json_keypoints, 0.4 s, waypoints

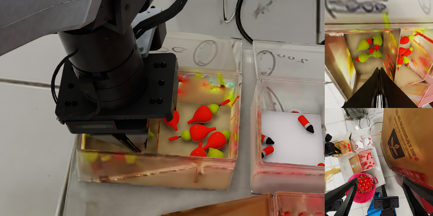R 279 -181 306, 45 -2 -89, -1 -100 1, 98. L 425 114 42, 9 -22 -97, 20 -95 23, 6. Camera 0 -3 703, 57 13 -81, 30 -95 6
{"right": {"points": [224.3, -178.9, 412.8, 279.4, -121.9, 305.0, 278.0, -240.1, 306.6]}, "left": {"points": [414.2, 140.5, 158.3, 427.7, 102.2, 44.7, 422.6, 126.7, 38.7]}}

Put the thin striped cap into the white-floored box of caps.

{"right": {"points": [224.2, -178.9, 412.9, 279.3, -122.0, 305.1, 277.9, -240.2, 306.8]}, "left": {"points": [408.7, 152.1, 209.2, 426.2, 114.5, 96.1, 422.4, 134.6, 90.8]}}
